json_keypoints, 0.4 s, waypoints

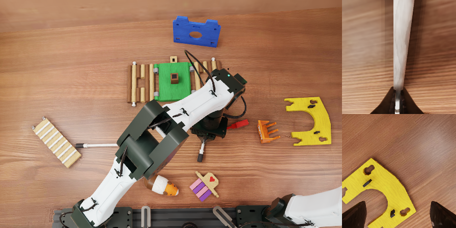R 302 -474 149, 20 -16 -97, -60 -80 1, 62. L 230 -68 19, -36 10 -93, -27 -96 0, 7. Camera 50 10 786, 33 3 -94, -1 -100 -4
{"right": {"points": [278.8, -454.6, 264.6, 327.1, -441.1, 148.1, 277.5, -506.7, 149.0]}, "left": {"points": [272.4, -79.6, 130.5, 226.1, -80.6, 19.0, 233.2, -54.8, 19.0]}}

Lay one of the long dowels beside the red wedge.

{"right": {"points": [279.3, -456.7, 268.1, 329.0, -442.8, 152.2, 279.6, -508.8, 152.4]}, "left": {"points": [275.6, -85.4, 128.5, 230.4, -85.9, 16.9, 234.9, -66.4, 16.8]}}
